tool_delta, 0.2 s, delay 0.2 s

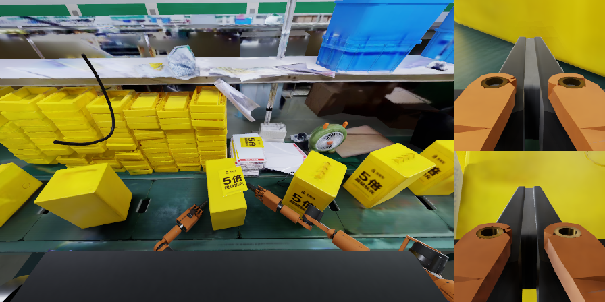R 120 761 484, -70 12 70, 8 99 -9, 0. L -143 907 452, 55 25 79, 80 12 -59, 0. Base. Camera 920, -1 70 71, 100 1 0

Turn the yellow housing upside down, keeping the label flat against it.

R495499507500499500500 L500500500 B500500500
